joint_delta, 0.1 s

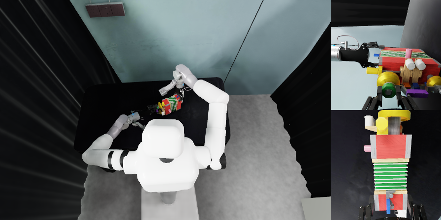R joints 107 11 -130 -54 40 4 70, 536 -89 159, 0 0 -100, 88 48 0, 60. L joints -28 45 52 -80 51 -36 23, 459 72 135, 48 -87 0, -8 -4 -100, 27. Camera -193 4 1278, 48 0 -88, 0 -100 0

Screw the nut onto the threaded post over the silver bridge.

R500500500500500500500460 L496503506495754637631473
